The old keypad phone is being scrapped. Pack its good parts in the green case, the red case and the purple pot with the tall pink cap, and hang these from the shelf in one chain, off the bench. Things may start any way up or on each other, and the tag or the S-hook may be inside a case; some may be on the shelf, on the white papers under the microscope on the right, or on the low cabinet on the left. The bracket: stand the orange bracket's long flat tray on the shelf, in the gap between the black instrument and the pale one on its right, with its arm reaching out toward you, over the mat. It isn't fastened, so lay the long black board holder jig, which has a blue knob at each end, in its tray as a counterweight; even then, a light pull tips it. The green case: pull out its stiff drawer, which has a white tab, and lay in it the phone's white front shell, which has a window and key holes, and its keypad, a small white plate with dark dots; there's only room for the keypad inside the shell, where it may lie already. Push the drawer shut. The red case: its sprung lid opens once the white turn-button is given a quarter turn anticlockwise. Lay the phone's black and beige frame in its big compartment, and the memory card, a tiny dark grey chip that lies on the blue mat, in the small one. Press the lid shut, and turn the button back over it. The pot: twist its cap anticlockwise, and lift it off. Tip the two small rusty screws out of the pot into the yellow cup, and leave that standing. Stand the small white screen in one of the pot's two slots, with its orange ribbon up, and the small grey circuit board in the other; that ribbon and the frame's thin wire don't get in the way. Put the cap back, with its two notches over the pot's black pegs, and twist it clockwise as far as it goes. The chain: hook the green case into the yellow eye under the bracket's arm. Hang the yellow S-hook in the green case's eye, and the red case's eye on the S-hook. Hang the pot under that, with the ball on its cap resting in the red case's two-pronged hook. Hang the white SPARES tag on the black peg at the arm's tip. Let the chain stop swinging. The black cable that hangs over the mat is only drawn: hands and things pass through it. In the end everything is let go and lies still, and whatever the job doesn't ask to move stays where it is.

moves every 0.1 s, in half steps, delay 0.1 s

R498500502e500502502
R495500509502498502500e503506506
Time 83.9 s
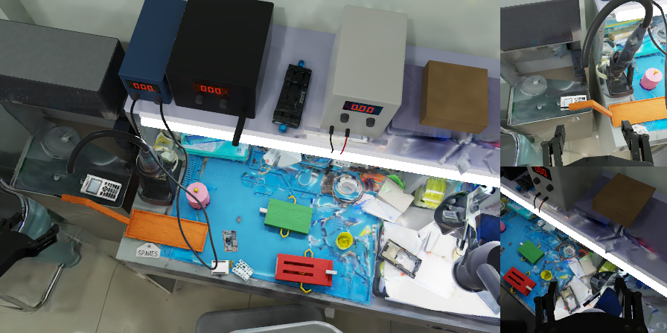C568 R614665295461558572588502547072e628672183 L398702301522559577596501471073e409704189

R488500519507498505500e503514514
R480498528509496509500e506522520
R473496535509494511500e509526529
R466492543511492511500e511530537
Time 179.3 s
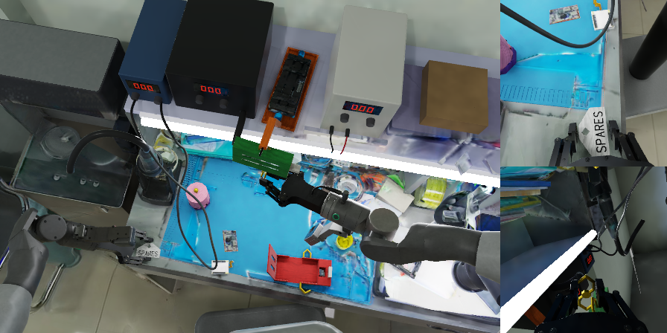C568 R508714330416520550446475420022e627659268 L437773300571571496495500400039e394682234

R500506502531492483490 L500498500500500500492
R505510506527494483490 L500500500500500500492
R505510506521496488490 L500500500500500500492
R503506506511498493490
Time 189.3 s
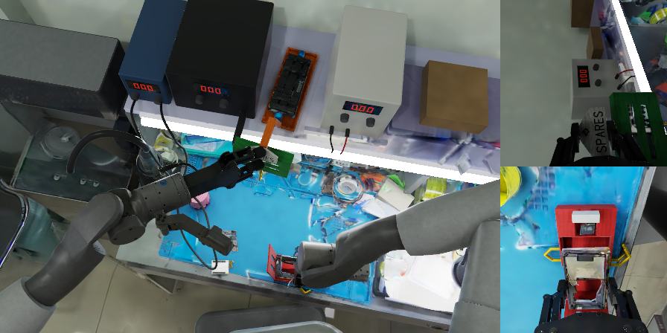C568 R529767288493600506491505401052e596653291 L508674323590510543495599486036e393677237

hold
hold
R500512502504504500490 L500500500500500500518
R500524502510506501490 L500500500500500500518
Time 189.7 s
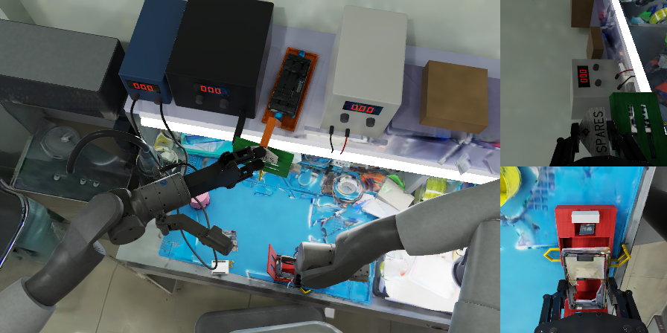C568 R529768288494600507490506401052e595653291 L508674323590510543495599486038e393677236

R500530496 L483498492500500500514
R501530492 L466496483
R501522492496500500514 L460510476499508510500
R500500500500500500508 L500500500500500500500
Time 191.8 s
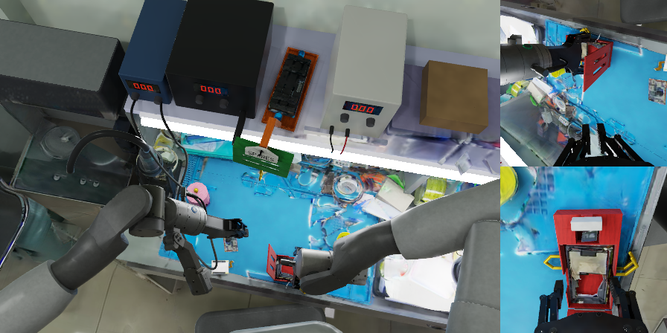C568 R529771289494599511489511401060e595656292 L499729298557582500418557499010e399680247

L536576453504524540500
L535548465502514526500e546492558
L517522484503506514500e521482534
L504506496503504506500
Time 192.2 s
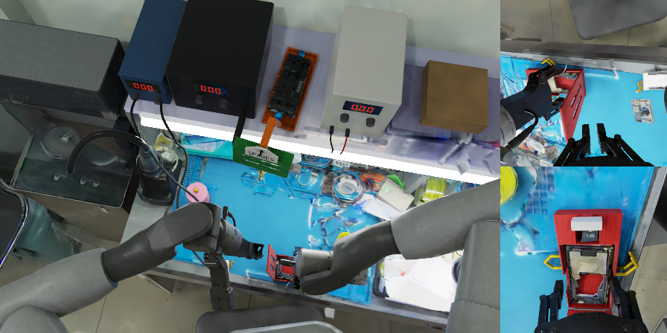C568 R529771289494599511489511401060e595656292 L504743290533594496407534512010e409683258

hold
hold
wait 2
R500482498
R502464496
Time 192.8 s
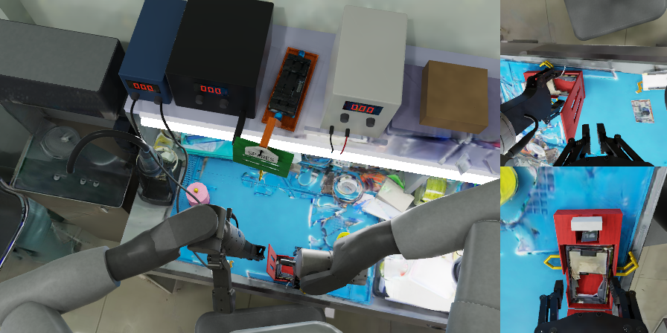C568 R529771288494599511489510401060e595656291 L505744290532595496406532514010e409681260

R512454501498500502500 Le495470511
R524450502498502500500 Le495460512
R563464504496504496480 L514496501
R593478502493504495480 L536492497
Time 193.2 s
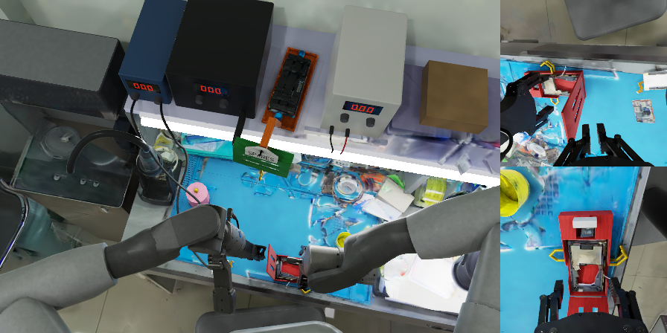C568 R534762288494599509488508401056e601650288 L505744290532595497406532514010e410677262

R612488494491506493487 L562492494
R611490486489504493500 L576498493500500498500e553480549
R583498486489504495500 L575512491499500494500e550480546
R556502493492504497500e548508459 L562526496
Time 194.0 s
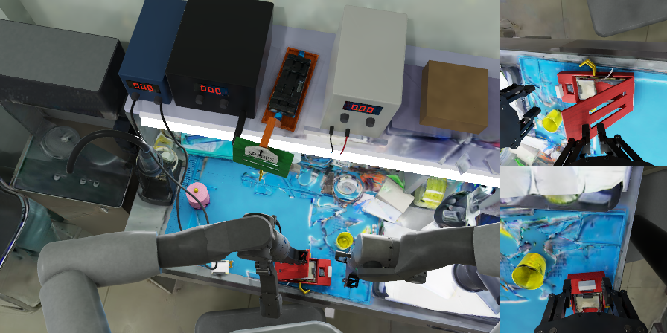C568 R559760285499600499486499401040e620645275 L530751288537593497408537514010e427680274

R484506501500498500500e495520509 L518574494498500496500
R466512503500496500500e480526522 L507570491496500496500
R456514502 L494556497
R456514502500494500500 L489542495
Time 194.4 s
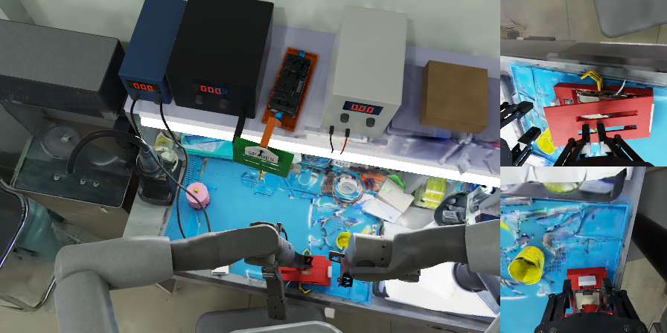C568 R555761286499600500487499401040e619648277 L534764287540592496409540514010e430685273

R474508502 L492528497
R492504499 L492520497
L496512498
L498506498
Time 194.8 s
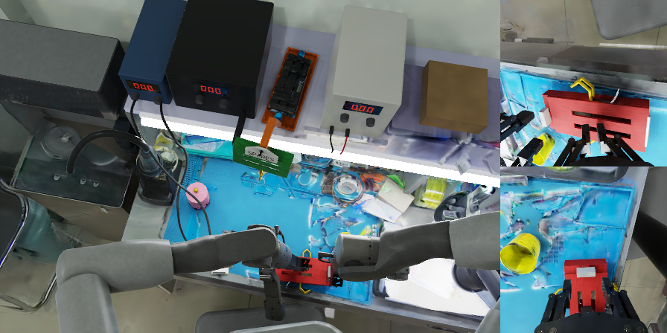C568 R550763286499600500490500401040e615650280 L533769287540592496409540513010e430687272

L498504498
L498504498
L498504498
L498504498
L498504498
L498504498
R500514502 L498504498
R500526502500502498500 L498504498
R502530498 L498504498
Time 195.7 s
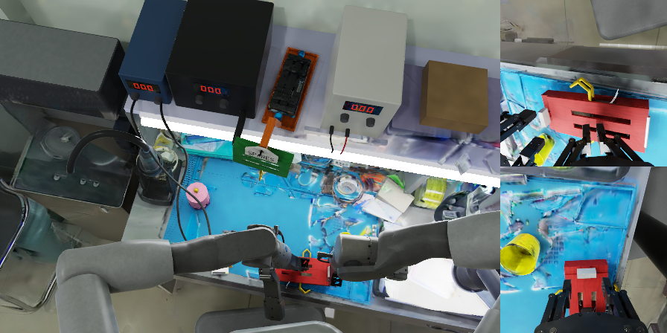C568 R550764286499600500489500401040e614651281 L533769287540592496409540513009e430687272

R500530496 L498504498
R500518498500500500479 L498504498
R502506498500500500479 L498504498
R502500500500500500487 L498504498
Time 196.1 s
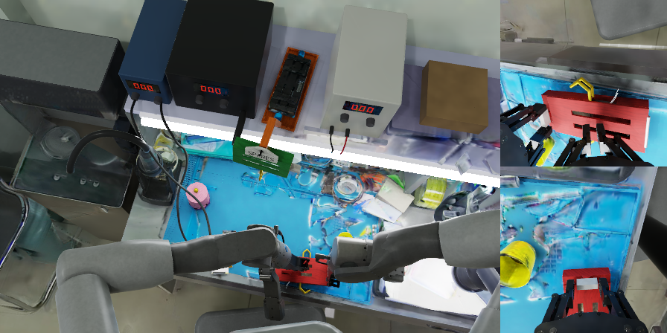C568 R550769286500600500489500401029e612654282 L533769287540592496409540513009e430687272

R500500500500500500493 L498504498
R500500500500500500493 L498504498
R502500500500500500493 L498504498
R500500500500520500490 L498504498
R500500500500542500504 L498504498
R500500500500562502500 L498504498
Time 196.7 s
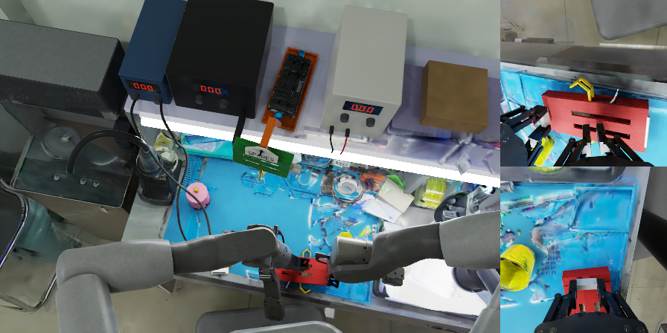C568 R550769286500600500478500402025e613655281 L533769287540591496409540513009e430687272

R500500500500576502500e515516487 L498504498
R500500500498582500500e509508491 L498504498
R500500502500580500490 L498504498
R500500502500580500490 L498504498
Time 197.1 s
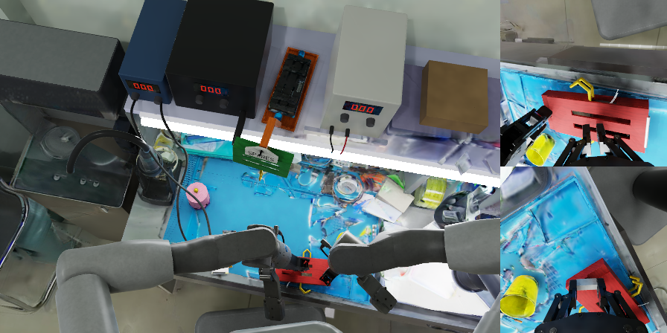C568 R551769286500600499430499429025e617660279 L533769287540591496410540513009e430687272

R500500502500580500504 L498504498
R500500502500580500500 L498504498
R500500502500580500500 L498504498
R500500502500566502490 L498504498
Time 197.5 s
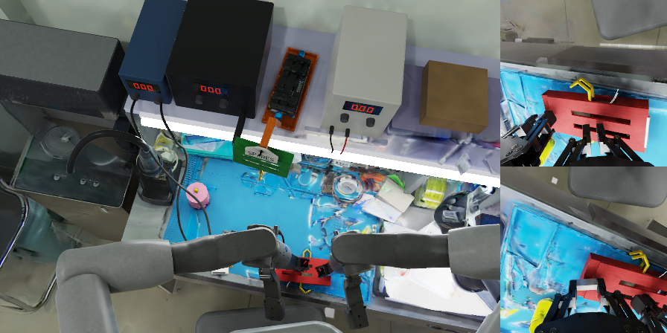C568 R550769285500600499402500481025e619663276 L533769287540591496410540513009e430687272

R500500502502552502490 L498504498
R500500502502526500504 L498504498
Re496496504 L498504498
R500500502500500500490 L498504498
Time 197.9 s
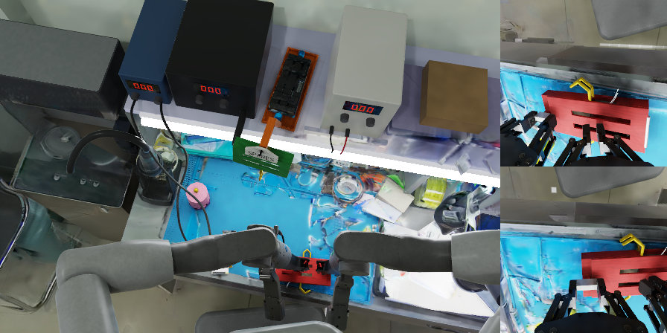C568 R550769285499600500401499511025e620665274 L533769287540591496410540513009e430687272

L498504498
R500500502500502500504 L498504498
L498504498
L498504498
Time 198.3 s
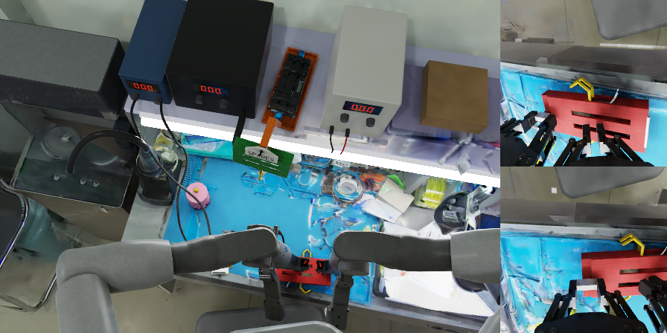C568 R550769285499600499401500511025e620664275 L533769287540591496410540513009e430687272

L498504498
R500500502500500500514 L498504498
R500500502500500500511 L498504498
R500500502500500500507 L498504498
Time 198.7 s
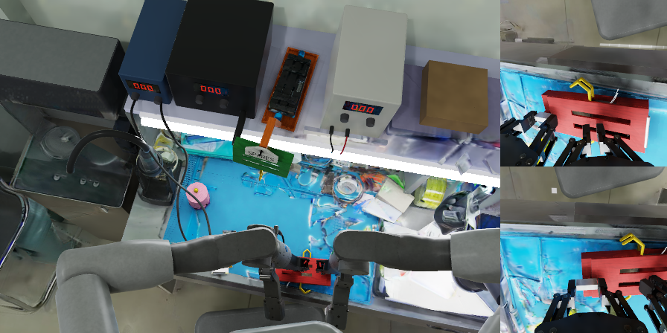C568 R550769285499600499401500512032e620664275 L533769287540591496410540513009e430687272

L498504498
L498504498
L498504498
R498482498 L498504498
R498464498 L498504498
R525458506496508504533 L498482498
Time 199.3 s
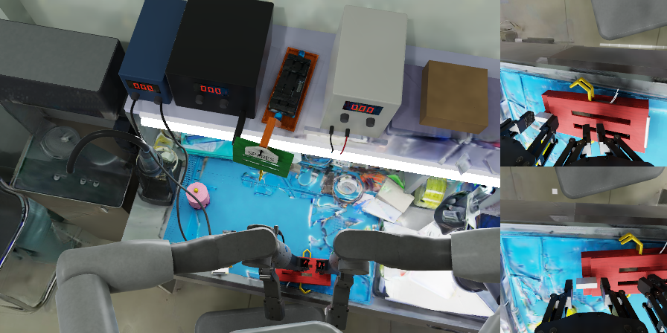C568 R550767285500600499401500512035e621663274 L533769287540591496410540513009e430687272

R551460513491518507533 L498460498
R582456521485530507521e561458426 L497452506491478495500
R599450527483536510505e562458414 L491458513485456491500
R585460528489530507500 L483472508479444494540
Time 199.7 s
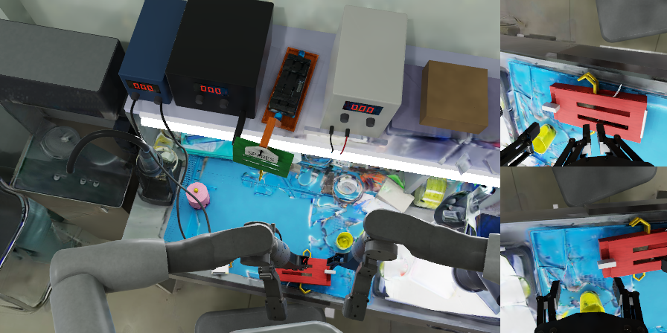C568 R561758286493599489403496526067e629657265 L532763287541591496409542501009e428686271

R560472521492522505500 L484478501476440496540
R527486508496510502500 L488486499476440502540e488528475
R511496507 L492488497478442504531e500528482
L498490496478442502520
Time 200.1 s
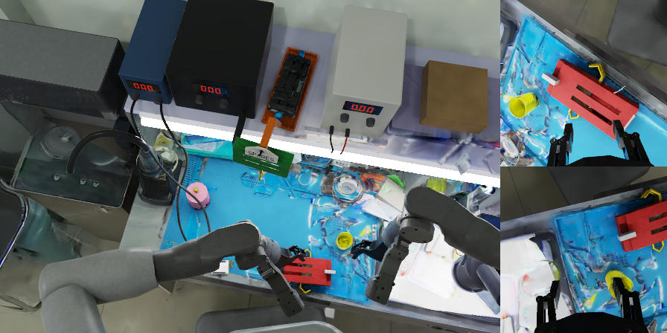C568 R571754289489598485408495538068e635654255 L528760289542591500419537455058e423690267

L496492500478440502508
L494496501476438502500
L492498499474440500500
L486504497472440501500
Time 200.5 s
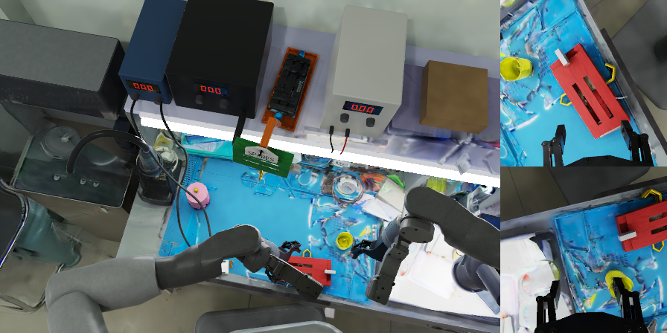C568 R571754289489598485407495538068e635654255 L525760289538592502448524418071e424695264

L482510498470440505500
Re498488504 L480516498472450507500
Re497486506 L482518498476460506500
L488510499486478503500
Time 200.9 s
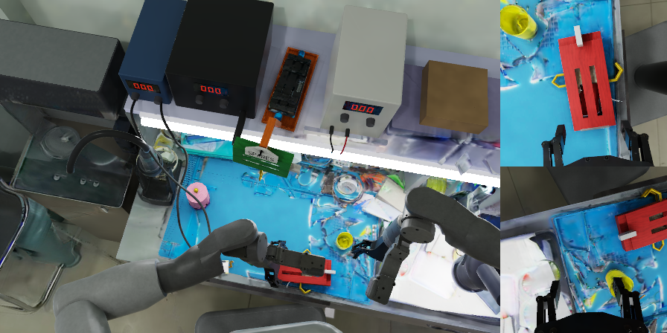C568 R572754289488598485408495538068e635653255 L521763288534594498484504401071e426700260

L500500502496494498500e498496502
L502496504
L497498506
hold
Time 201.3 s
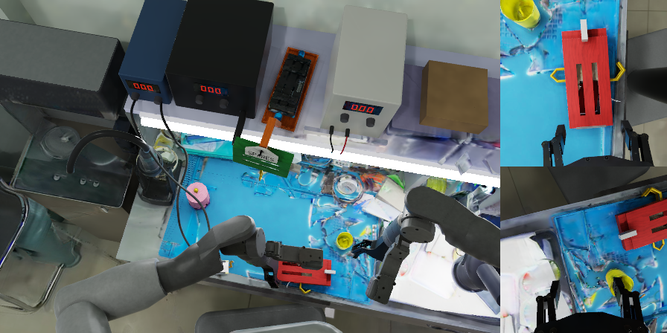C568 R572753289489598485408495538068e635652256 L520764288534594496490499401071e426701260

hold
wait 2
L506512501
L512526501
L516538497
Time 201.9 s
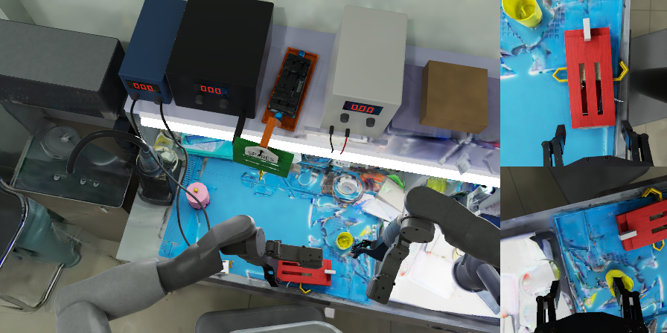C568 R572754289489598485408495538068e635652256 L521765288534594497490500401071e426702260

L516542495
L512534495
L508524495
L504510498500500500478
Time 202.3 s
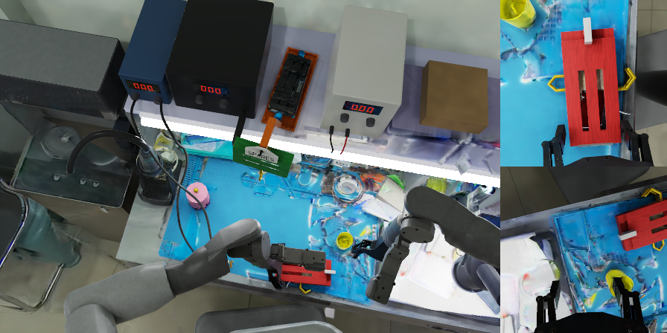C568 R572754289489598485408495538068e635652256 L523772288534594496490500401071e429705258

L502504498500500500478
L502502498500500500486
L502502498500500500486
L502500498500500500486
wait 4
L500480500
L500458500
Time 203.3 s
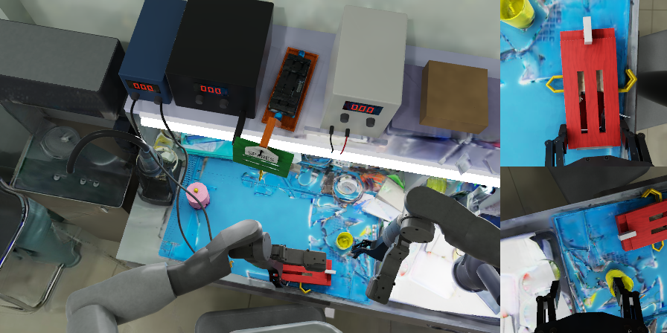C568 R572754289489598485408495538068e635652256 L523772288534594496490500401064e429705258

L493452535522496498490
L484458566542492496490
L475458577556494497490
L471454583564498496490
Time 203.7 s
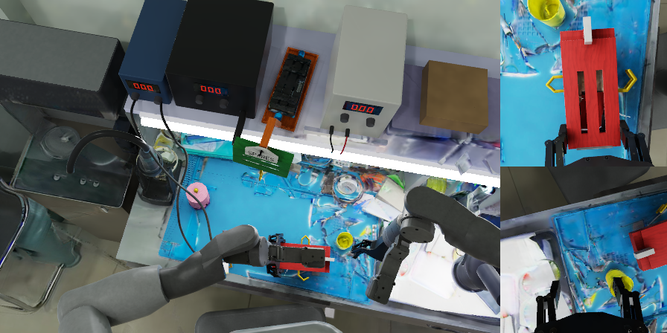C568 R572754289489598485408495538068e635652256 L521764297534592517493521402064e425703257

L467448577566504494490
L462446572566508494490
L453444575564512494490
L447442579564514494490e444490433
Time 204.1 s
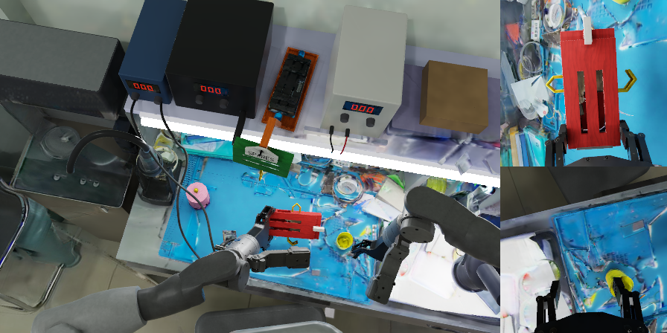C568 R572754289489598485408495538068e635652256 L514752315540571558492566425064e415703247

L436442590564512494490e450488432
L432446593561512490490
L436446586561516488490
L443446576561518486490
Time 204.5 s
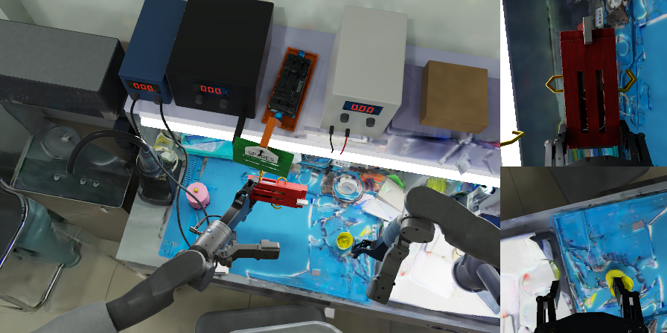C568 R572754289489598485408495538068e635652256 L504738333553533579492594466064e406700237

L461454552549518485490
L475462532537520487490
L488476519519512492490
L489490515506500497490
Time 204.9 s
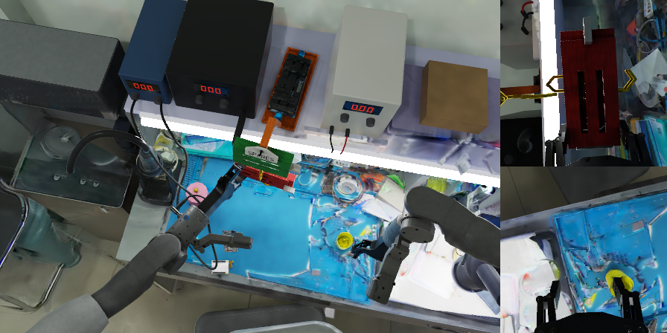C568 R572754289489598485408495538068e635652256 L499729341566501575500600498064e404699236

L496492504
L496494504
L496496504
L496496504
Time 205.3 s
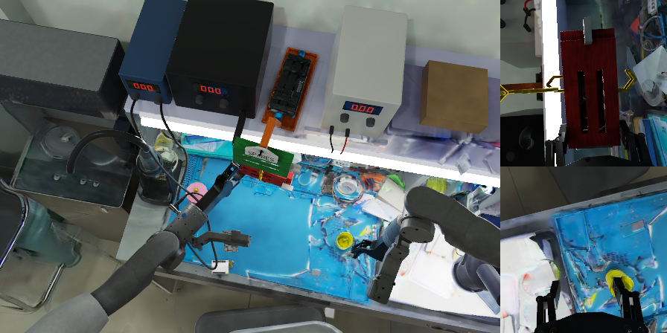C568 R572754289489598485408495538068e635652256 L498729342566500575501600500064e405699236

L496496504
L496496504
L498496504
L498498502
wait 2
L493500495500504502490
L489500485498506502490
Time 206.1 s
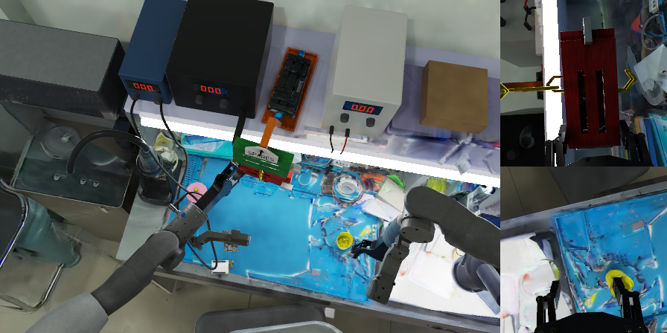C568 R572754289489598485408495538068e635652256 L498728342566500575501600500064e404699236

L486498483
L494498480
L496500478
L496502478
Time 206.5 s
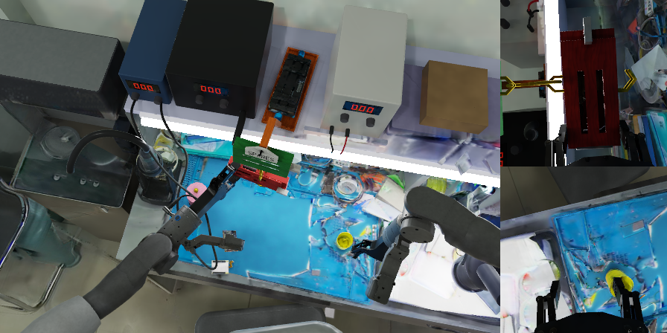C568 R572754289489598485408495538068e635652256 L496728339567500574500600499064e402697234

L498506480
L501512484
L501514490
L500514496
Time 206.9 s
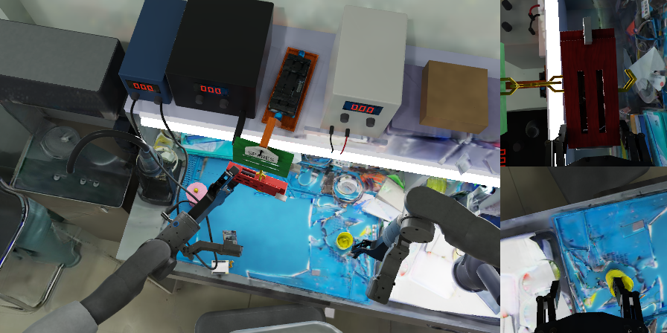C568 R572754289489598485408495538068e635652256 L495729336567500574500600499064e401696232

L500510498
L504506496
L504504496
L504504498
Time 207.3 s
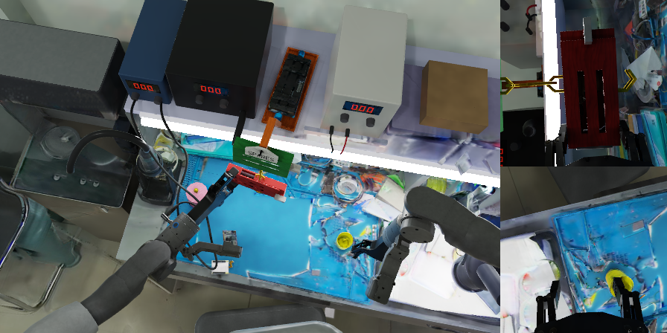C568 R572754289489598485408495538068e635652256 L495730336567501574500600499064e401697232

L502502498
L502502498
L502502498
L502502498
L502502498
L502502498
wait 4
L500502500
L500504500
L500504500500502498514
L502502498500502498509
L500500500500500500507
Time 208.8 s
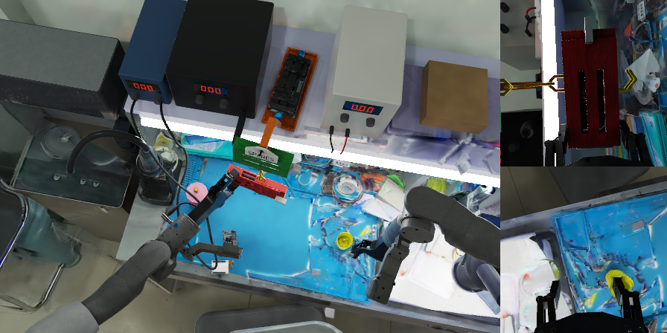C568 R572754289489598485408495538068e635652256 L495731336568500573500600499067e401697232

hold
hold
hold
hold
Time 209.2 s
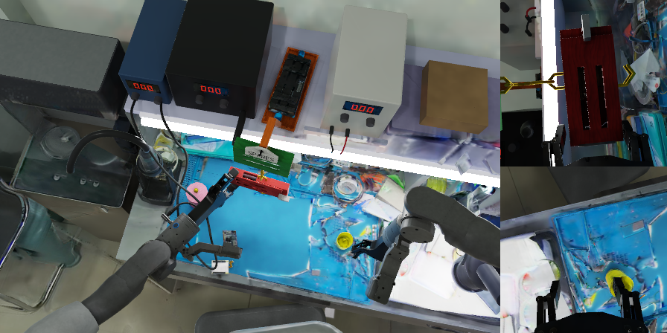C568 R572754289489598485408495538068e635652256 L495731336568500573500600499071e401697232

L489500487
L476500474
L467508465496496496500
L466514459493494493500
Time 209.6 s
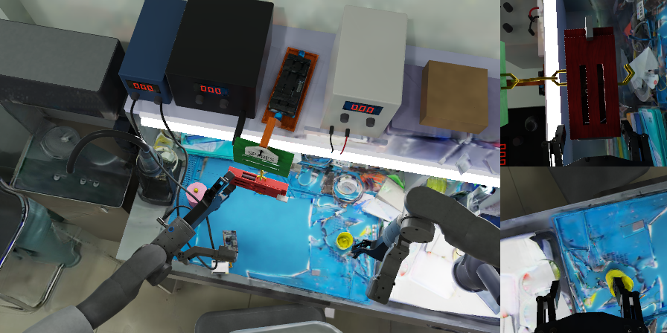C568 R572754289489598485408495538068e635652256 L492731333568500574501600499071e400695230

L468532461480482478500
L469546467469472465500
L477550470466468457500
L480548478468466457500
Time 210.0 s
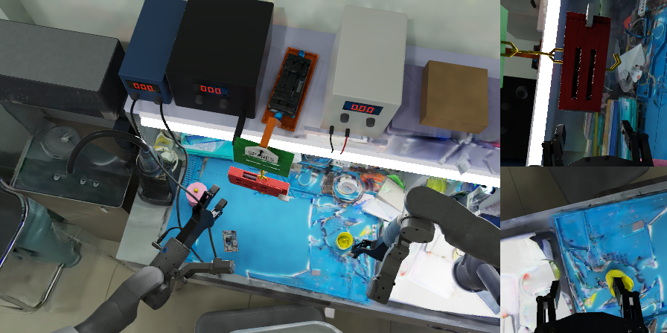C568 R572754289489598485408495538068e635652256 L484737326555501583521597485071e398696223

L482544484468464455500
L483538488470464455500
L485536487472466452500e534544459
L485538485474466452500e538544456
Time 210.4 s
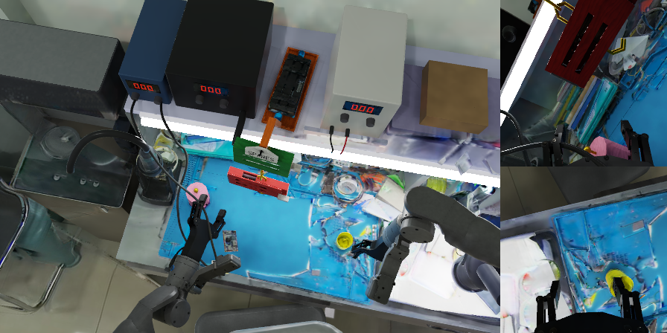C568 R572754289489598485408495538068e635652256 L480746324533507594556579475071e403703217

L480540482475466450500
L480540480477466448500
L475542486477466448500
L475544492477466450500
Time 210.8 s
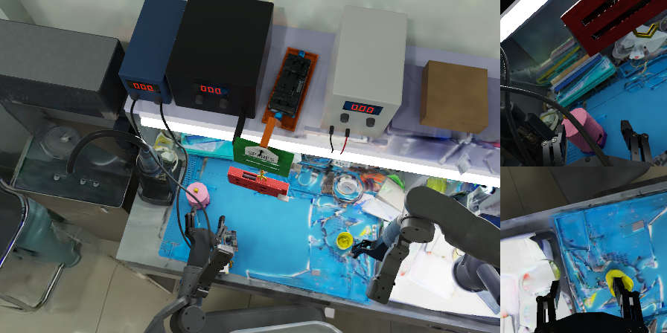C568 R572754289489598485408495538068e635652256 L476754320513516598586547481071e411711210

L470544505478464452500
L471546513476464452500e550532475
L474538520480470460500e545528482
L476532520483474465500
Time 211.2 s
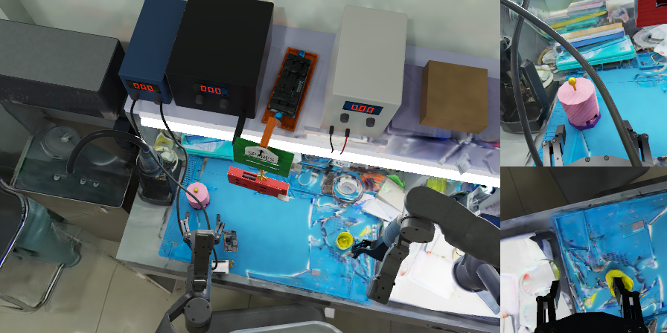C568 R572754289489598485408495538068e635652256 L471763322498531595599512499071e418716205

L483516514490484483500
L492504505498494496500
L496502500
L494502501
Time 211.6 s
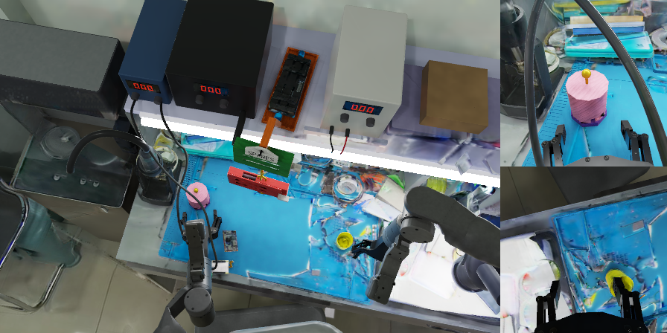C568 R572754289489598485408495538068e635652256 L469766324493537592600500507071e423719205

L494502501
L496502500
L496502500
L496502500
L496502500
L496502500
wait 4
L498510518
L497516538500498500500
L495516555
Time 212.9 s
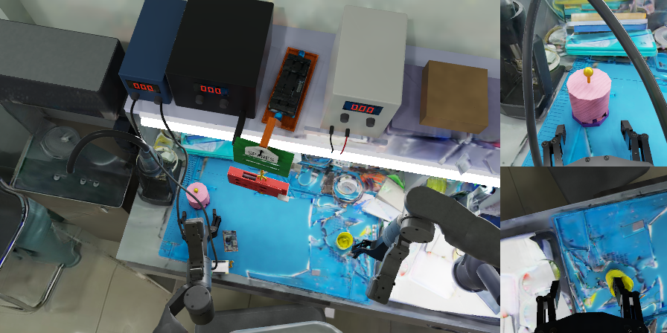C568 R572754289489598485408495538068e635652256 L468768326492538592600500508071e424719206

L495518559
L492512545
L495506533
L497502516500498500474e515506507
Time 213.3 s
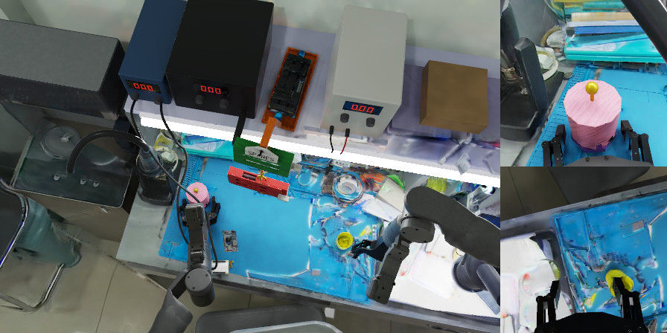C568 R572754289489598485408495538068e635652256 L468772335492538592600500509071e427722212

L501498508500498500474e510504499
L502500500500500500484
L500500500500500500490
L500500500500500500490
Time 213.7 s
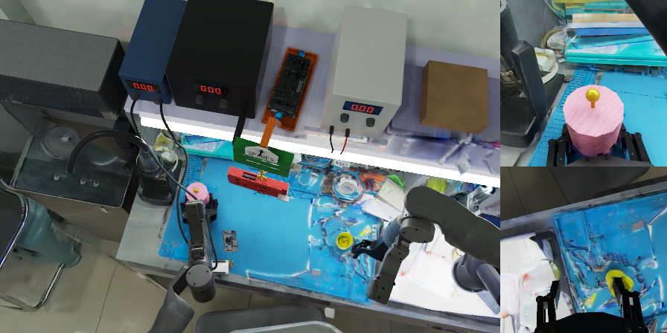C568 R572754289489598485408495538068e635652256 L467772336491538592600500510057e429722213

L500500500500500500490
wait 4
L500480500
L500460500
L525462490500510502490
L548478478500520502490
L585492460498534502490
